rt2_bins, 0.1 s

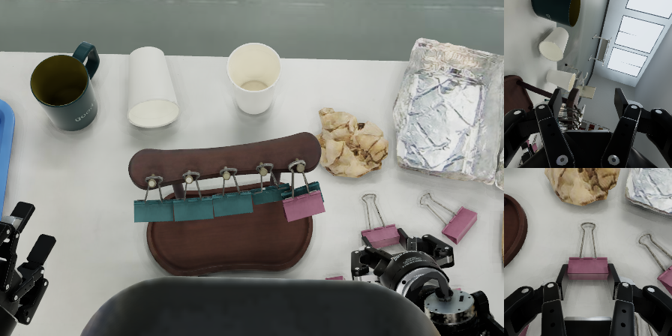R 364 -193 18, 62 16 -77, 24 -97 0, 50. L 320 249 213, 92 -31 -22, 28 16 95, 67. Camera 48 -13 1149, 35 1 -94, 2 -100 0

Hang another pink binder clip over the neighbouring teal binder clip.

0 128 128 137 128 127 128 233 128 128 128 128 128 128 60
